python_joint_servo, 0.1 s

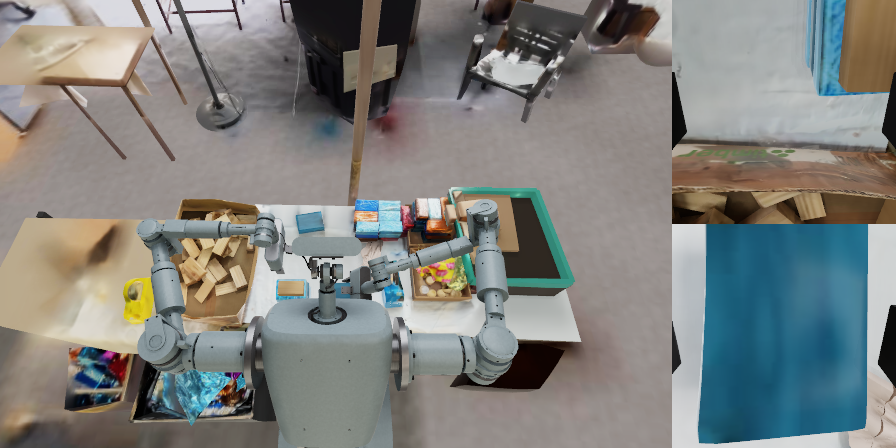R joints 31 78 -17 -112 49 60 20, 298 -46 105, 19 38 -91, 98 0 21, 88. L joints -42 66 -1 -115 -86 91 -1, 380 194 237, 0 0 -100, -100 0 0, 88. Camera -155 -38 1474, 49 2 -87, 1 -100 -2
right.servo_j([0.533, 1.369, -0.299, -1.954, 0.853, 1.048, 0.347])
right.gripper.move(0.088)
left.servo_j([-0.733, 1.148, -0.019, -2.010, -1.507, 1.590, -0.012])
left.gripper.move(0.088)

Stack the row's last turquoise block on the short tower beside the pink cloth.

right.servo_j([0.643, 1.305, -0.275, -2.016, 0.963, 1.041, 0.321])
left.servo_j([-0.727, 1.150, -0.018, -2.011, -1.507, 1.585, -0.016])
